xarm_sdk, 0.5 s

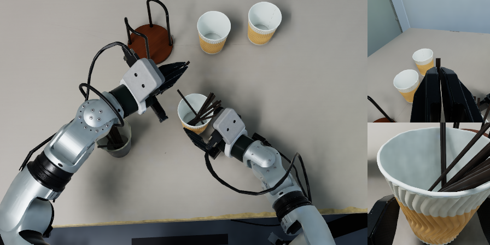R 379 -44 39, 60 76 -26, 79 -62 0, 62. L 404 -9 230, 59 -79 -15, -80 -56 -19, 3. Camera 65 -18 939, 32 0 -95, 1 -100 0
right.set_servo_cartesian([379.1, -43.6, 39.2, 179.9, -75.1, 51.9])
right.set_gripper_position(643)
left.set_servo_cartesian([403.9, -9.5, 230.5, -128.9, -76.1, -105.2])
left.set_gripper_position(29)

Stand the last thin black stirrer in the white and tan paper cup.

right.set_servo_cartesian([379.4, -43.8, 39.5, 180.1, -75.1, 51.6])
right.set_gripper_position(616)
left.set_servo_cartesian([387.6, -59.9, 199.8, -86.4, -87.8, -144.8])
left.set_gripper_position(0)
